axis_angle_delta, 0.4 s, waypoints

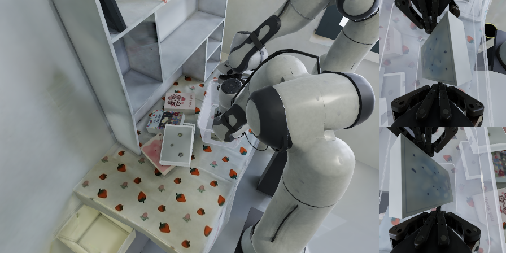R 370 -241 94, 1 30 -95, 97 22 8, 0. L 305 -108 103, 0 -30 -95, -97 -24 8, 0. Camera 153 578 989, 28 -53 -80, -89 -46 0

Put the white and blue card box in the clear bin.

right position: 2.4 2.7 0.5; rotation: 0.77 0.44 0.47 1.2; gripper: 0.0
left position: 4.9 -0.6 1.2; rotation: -0.81 -0.42 -0.41 2.2
